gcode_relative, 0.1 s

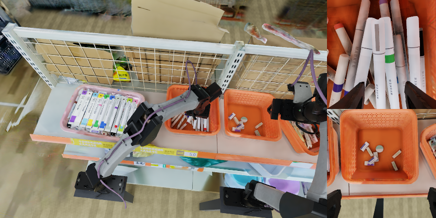R 271 -354 303, 46 1 -89, -1 -100 -2, 90. L 361 -93 51, 21 -13 -97, -14 -98 11, 43. Camera -85 47 909, 47 3 -88, 10 -99 2

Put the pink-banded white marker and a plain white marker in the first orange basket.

T2 G91 G1 X-0.7 Y10.8 Z20.4 A0.2 B-0.1 C0.3 S43.2
